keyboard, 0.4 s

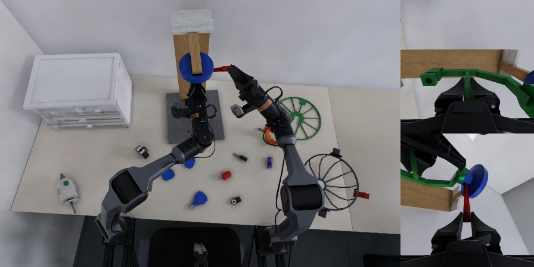R 107 615 451, -72 -47 51, 6 -78 -63, 16. L -4 724 486, -10 -1 99, 0 -100 -1, 10. Camera 1088, 2 93 37, 100 -2 0

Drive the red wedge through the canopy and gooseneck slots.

R> d14 w1 k2 e2 x16 L> x10
